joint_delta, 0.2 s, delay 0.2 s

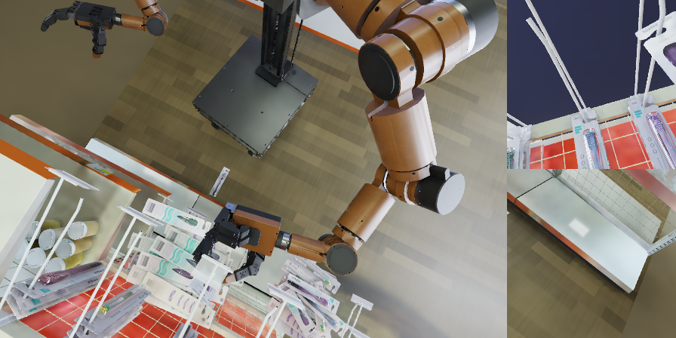R joints 93 -100 53 32 -82 -117 -9, 482 -552 721, 70 13 -71, -14 99 5, 150, tips -94 -46 167, -185 -207 114, -161 -231 111, -37 -90 44, -19 -109 35. L joints -81 -42 -107 73 -144 -69 47, 761 455 1010, 88 16 44, -3 -92 39, 34, tips -93 75 148, -108 127 141, -66 124 146, -37 91 42, -18 109 35. Torso joints 611. Base. Head 24 29. Camera 591 439 1605, -14 -11 -98, -61 79 0

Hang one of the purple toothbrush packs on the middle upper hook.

Rt500500500i500500500m500500500r500500500l500500499 L459501526451504481517498t500500500i499501500m500500500r500500501l500500500 B500500500 E499500
